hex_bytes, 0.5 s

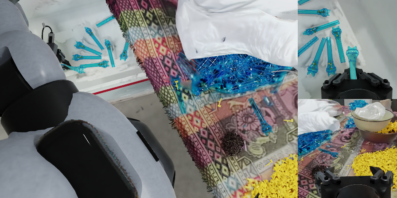R 333 848 -133, 50 57 66, 79 2 -62, 90. L -351 1268 383, 33 94 -3, -12 1 -99, 14. Camera 1010, 0 98 19, 100 0 0

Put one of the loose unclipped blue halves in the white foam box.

80080080080080080000073083494B7CB81C85AFFF
